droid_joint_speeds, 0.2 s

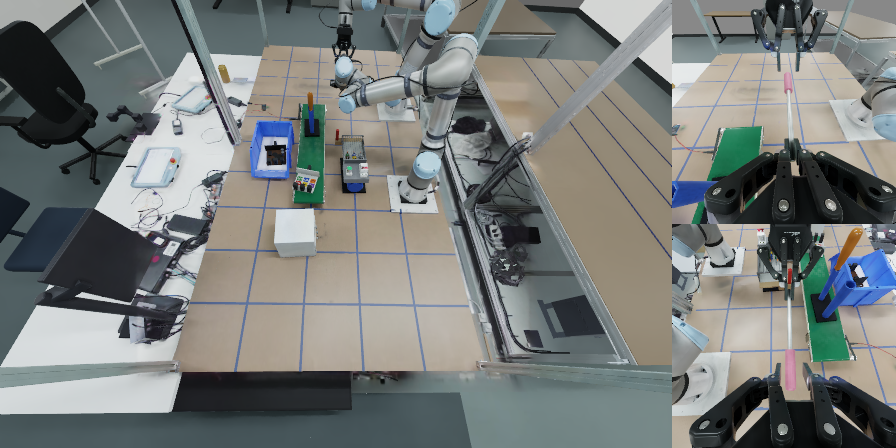R joints 60 -106 110 -82 -67 -120, 392 -324 308, 1 43 -90, 100 -3 0, 37. L joints -115 -99 -109 -40 49 59, 397 -152 273, -3 -71 -71, -100 4 0, 11. Camera 461 1142 1032, -4 -49 -87, -100 0 5

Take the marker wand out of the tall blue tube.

[0.03, 0.00, 0.08, -0.09, 0.01, 0.03, 0.59, 0.00, 0.00, 0.00, 0.00, 0.00, 0.00, 1.00]
